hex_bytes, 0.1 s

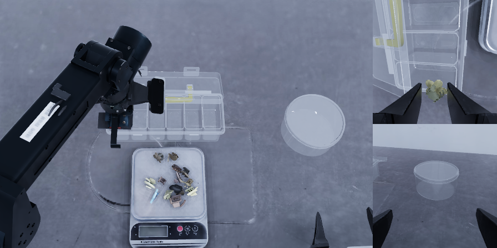R 308 781 225, -7 22 97, 100 -4 8, 88. L -101 796 437, -1 98 22, 0 22 -98, 25. Camera 892, 4 89 46, 100 -4 0

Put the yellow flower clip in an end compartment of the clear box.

800800800800800800000800800800800800800C4D
